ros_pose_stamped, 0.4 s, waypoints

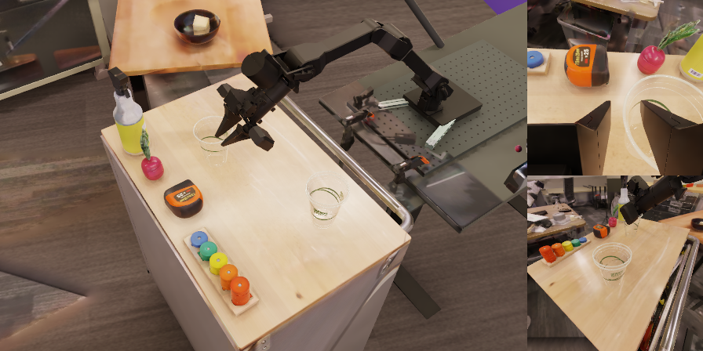R 648 -53 118, 80 -9 -60, -1 -99 12, 25. Camera 984 669 920, -34 -55 -76, -85 52 0
pose: {position: {x: 0.6484, y: -0.0526, z: 0.1179}, orientation: {x: 0.894, y: 0.021, z: 0.443, w: 0.058}}
gripper: {position: 0.0251}

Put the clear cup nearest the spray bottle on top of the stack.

pose: {position: {x: 0.6518, y: -0.0547, z: 0.1119}, orientation: {x: 0.894, y: 0.020, z: 0.443, w: 0.058}}
gripper: {position: 0.0262}
